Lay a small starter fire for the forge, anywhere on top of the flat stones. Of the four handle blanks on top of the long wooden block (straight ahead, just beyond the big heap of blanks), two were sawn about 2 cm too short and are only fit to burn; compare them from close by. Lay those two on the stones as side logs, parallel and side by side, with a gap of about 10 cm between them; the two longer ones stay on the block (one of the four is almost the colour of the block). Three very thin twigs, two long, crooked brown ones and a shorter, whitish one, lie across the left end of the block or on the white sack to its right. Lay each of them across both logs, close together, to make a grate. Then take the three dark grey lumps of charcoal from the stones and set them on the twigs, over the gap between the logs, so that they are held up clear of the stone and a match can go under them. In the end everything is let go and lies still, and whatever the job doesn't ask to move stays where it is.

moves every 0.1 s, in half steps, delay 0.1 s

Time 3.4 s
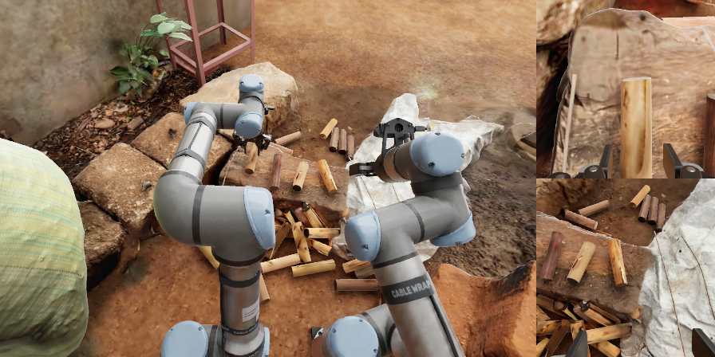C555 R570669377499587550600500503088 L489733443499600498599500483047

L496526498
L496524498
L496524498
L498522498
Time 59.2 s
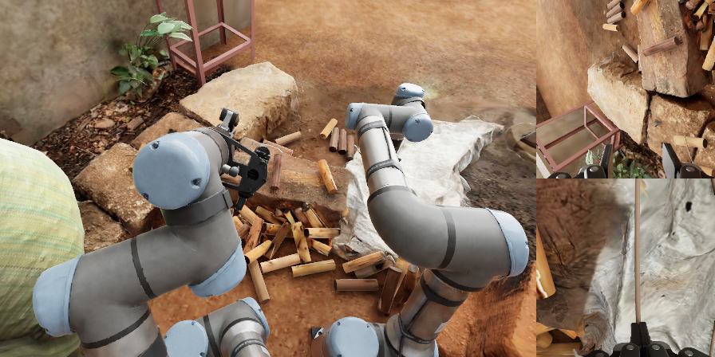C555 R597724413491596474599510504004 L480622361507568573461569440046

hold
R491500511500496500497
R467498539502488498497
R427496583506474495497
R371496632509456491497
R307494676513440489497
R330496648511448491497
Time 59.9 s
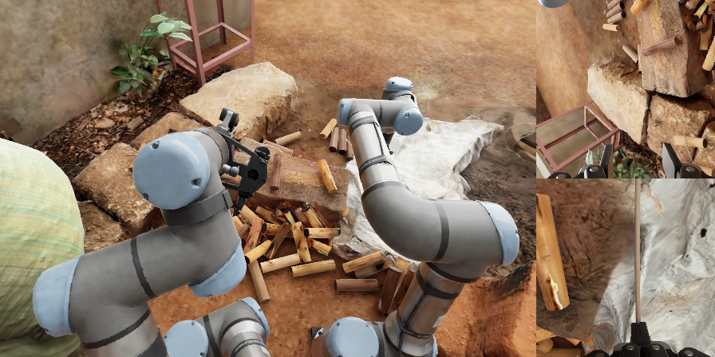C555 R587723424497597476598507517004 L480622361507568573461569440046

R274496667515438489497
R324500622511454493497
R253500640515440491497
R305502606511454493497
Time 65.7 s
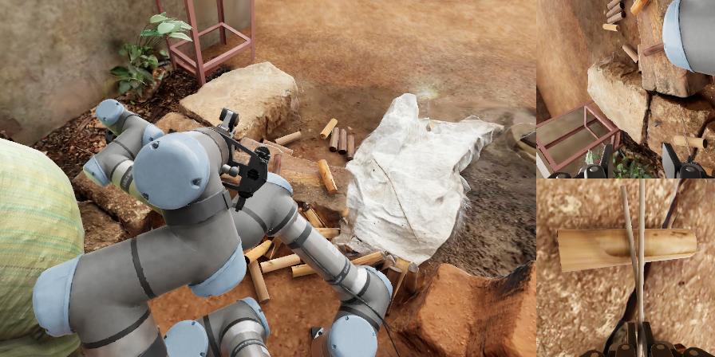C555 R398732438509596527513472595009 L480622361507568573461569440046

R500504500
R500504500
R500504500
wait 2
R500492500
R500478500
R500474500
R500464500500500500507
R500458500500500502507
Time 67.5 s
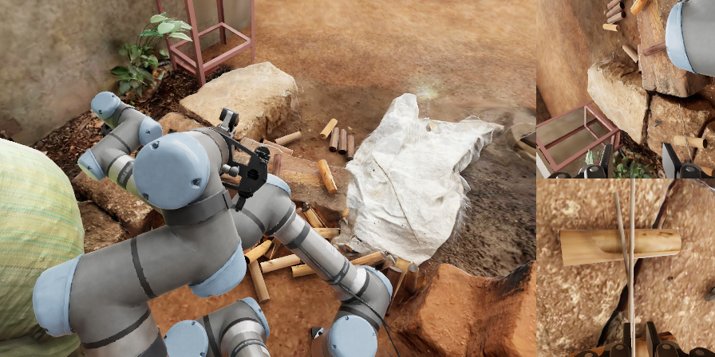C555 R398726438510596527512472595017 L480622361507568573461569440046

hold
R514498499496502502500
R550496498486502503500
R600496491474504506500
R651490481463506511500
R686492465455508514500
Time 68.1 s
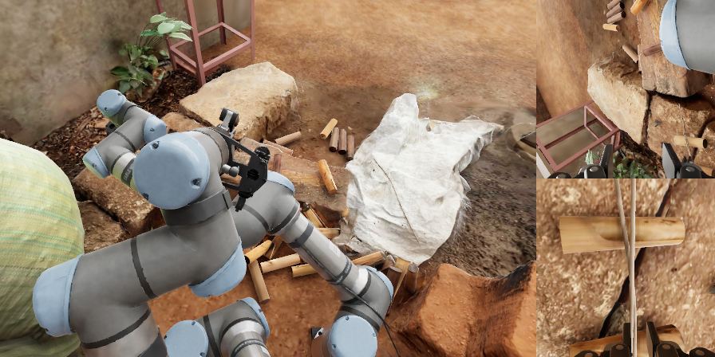C555 R405726438509597520514478597017 L480622361507568573461569440046

R691492455455510516500
R663494453463508515500
R615494464475506512500
R570494476485504507500
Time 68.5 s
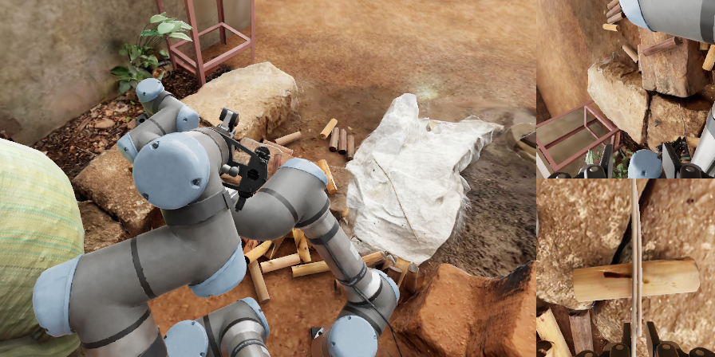C555 R426726433504600503518497598017 L480622361507568573461569440046

R537494487492502505500
R520494494
R510494499
R506494499
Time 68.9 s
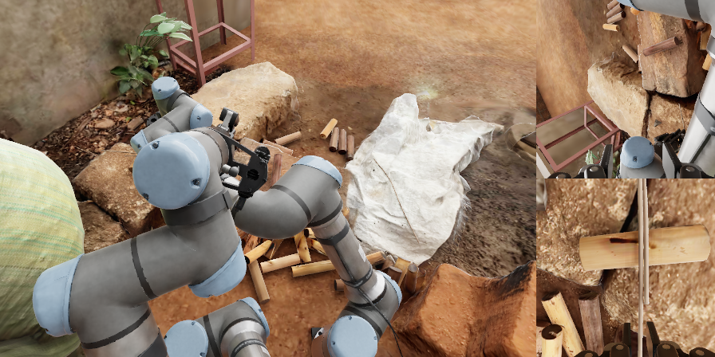C555 R430726431502600499519500598017 L480622361507568573461569440046

R502494500
R502494500
R502494500
R502494500
R500494500
R500494502
R500494502
R500494502
R500494502
R502496500
R502496500
hold
R502506502
R502514504
R502522504
R502520504
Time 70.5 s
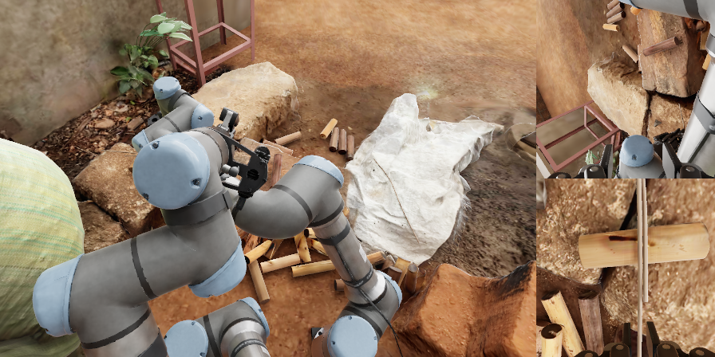C555 R431726431502600500519500598017 L480622361507568573461569440046

R502524502
R502524502
R500526502
R500526502
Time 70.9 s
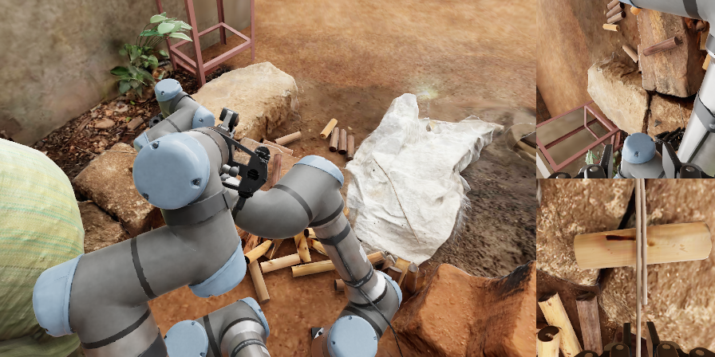C555 R431729432501600500519500598017 L480622361507568573461569440046

R500526500
R500524500
R502522500
R502518500
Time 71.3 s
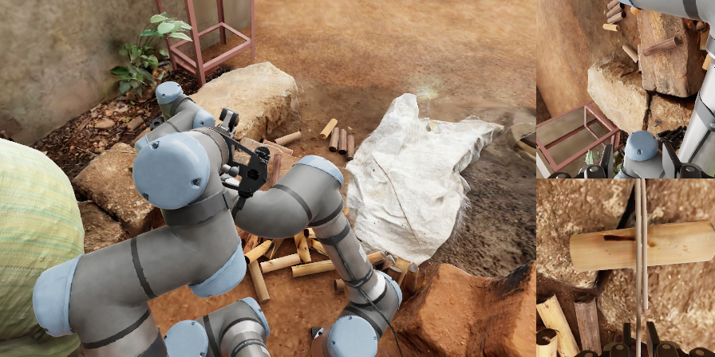C555 R431731432501600500519500598017 L480622361507568573461569440046

R502514500
R500510500
R500506500500498500484
R500504500500498500484
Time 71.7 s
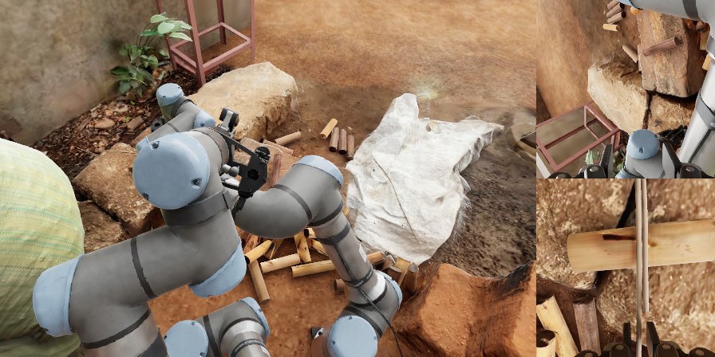C555 R431732432501600500519500598017 L480622361507568573461569440046

R500504500500498500484
hold
R500502500500500500492
hold
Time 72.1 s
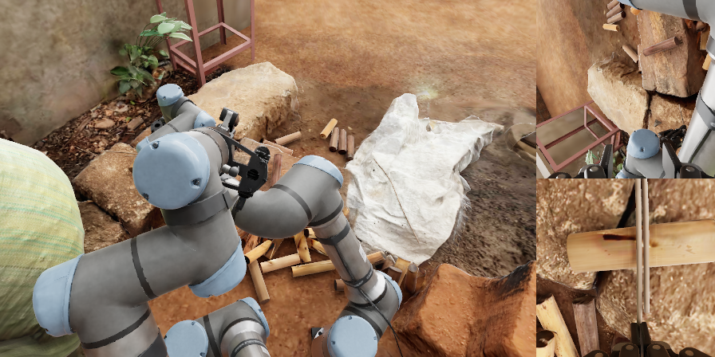C555 R431732432501600500518500598004 L480622361507568573461569440046

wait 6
R500492500
R500486500
R500476500
R500468500
R500474500
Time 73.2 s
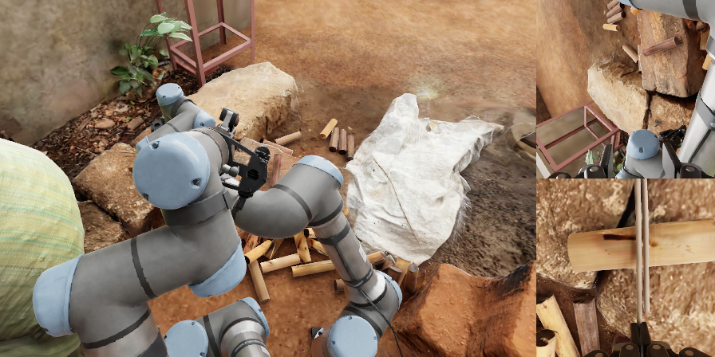C555 R431731432502600500518500598004 L480622361507568573461569440046

R500478500
R500484500
R500488500
R500490500
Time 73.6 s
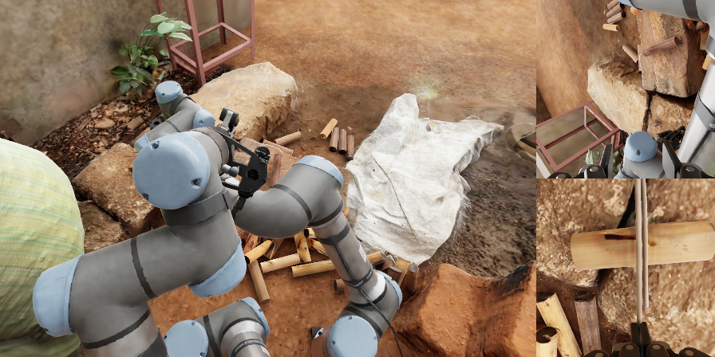C555 R431730432502600499518500598004 L480622361507568573461569440046

R500490500
R500490500
R500490500
R500492500
R500494500
hold
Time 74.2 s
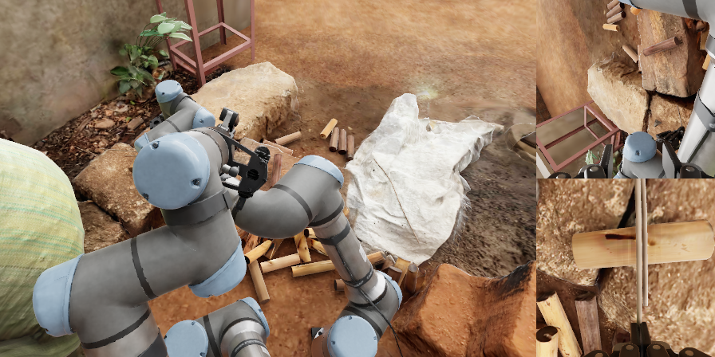C555 R431729432501600500518500598004 L480622361507568573461569440046

hold
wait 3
R498500502498494498496
R496500504497490494496
R496500504497490494496
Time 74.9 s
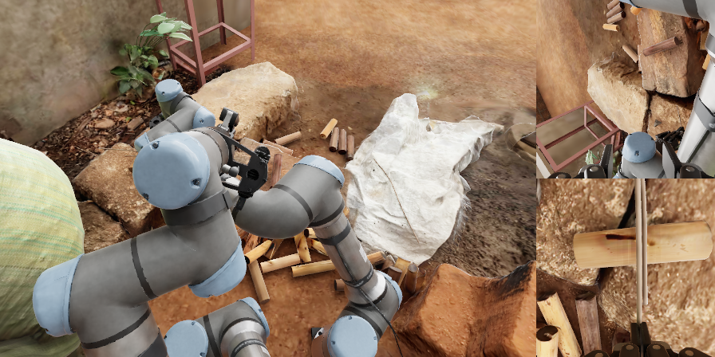C555 R431728432501600500517500599004 L480622361507568573461569440046

R496506504497488492496
R496508502499488494496
R494510503499488494496
R496510502499492494496
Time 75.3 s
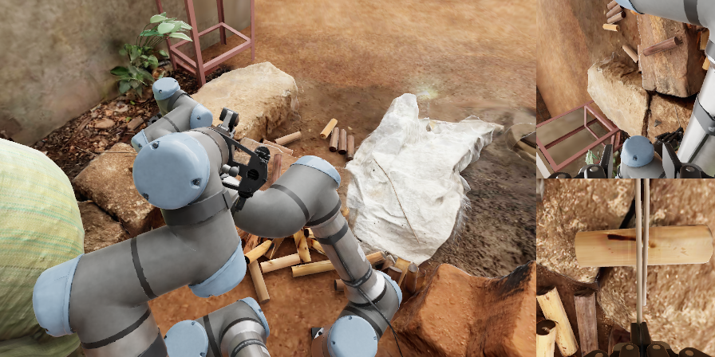C555 R431728432504600499512500599004 L480622361507568573461569440046

R496512500500494496496
R498512500
R498512500
R498514500
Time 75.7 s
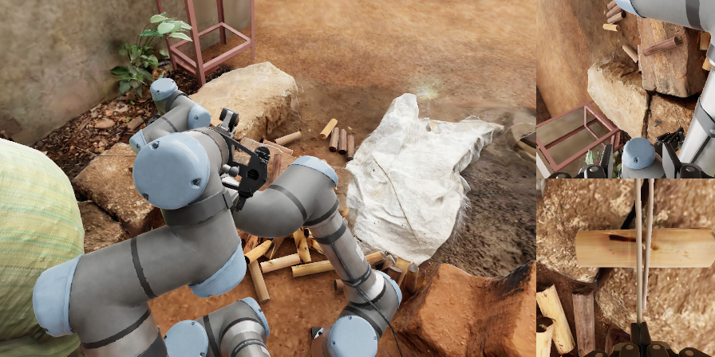C555 R430728433505600499510500600004 L480622361507568573461569440046

R498514500
R498514498
R500514498
R500514498
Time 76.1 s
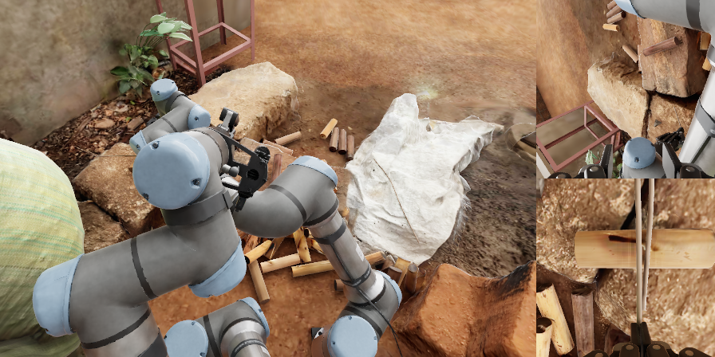C555 R430729433505600499510500600004 L480622361507568573461569440046

R500514498
R500514498
R500512500
R500510500
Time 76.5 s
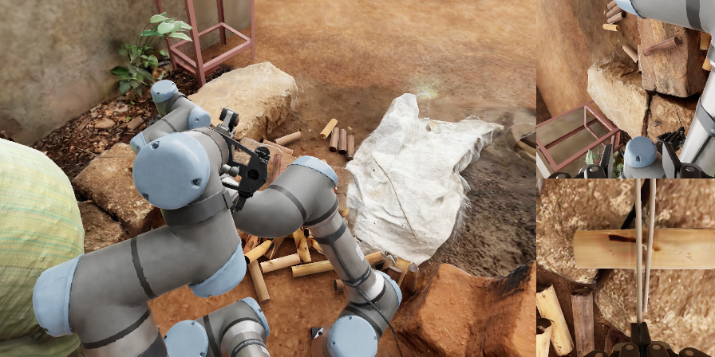C555 R430730433505600499510500600004 L480622361507568573461569440046

R498508500
R500506500
R500506500
R500506500
R500506498
R500506498
R500506498
R500506500
R498504500
R498504500
R498504500
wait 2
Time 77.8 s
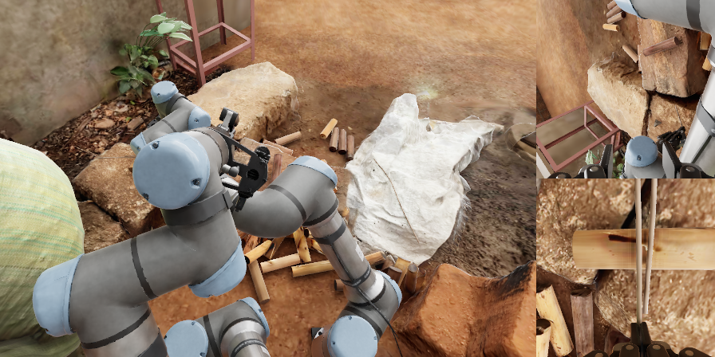C555 R430731433506600499510500600004 L480622361507568573461569440046

hold
R500502500500500500514
R500502500500500500507
R500500500500500500507
R500500500500500500507
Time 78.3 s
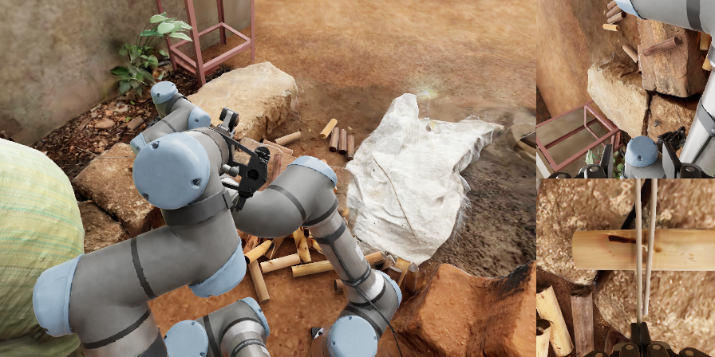C555 R430731433506600499510500600009 L480622361507568573461569440046

hold
hold
hold
hold
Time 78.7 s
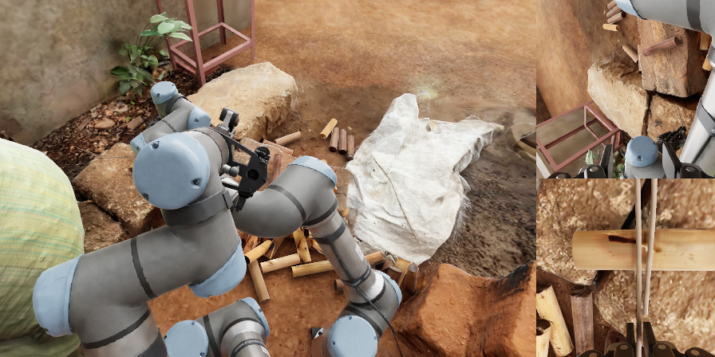C555 R430731433506600499510500600011 L480622361507568573461569440046

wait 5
R500488500
R500476500
R500468500
R500462500500500500505
R500456500500500500505
R500454500500500500505
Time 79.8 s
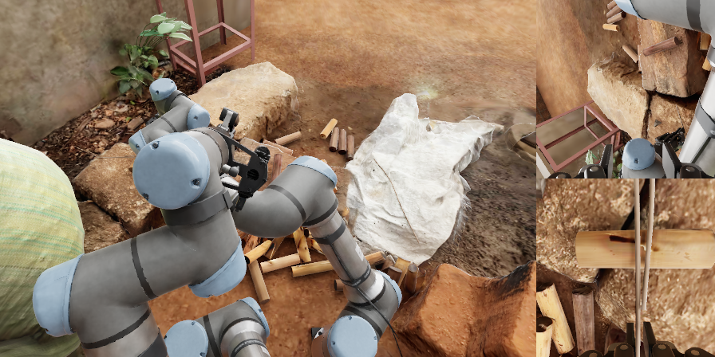C555 R430727433506600499510500600011 L480622361507568573461569440046

R500462498500500500505
R500474498
R500484498
R500492500
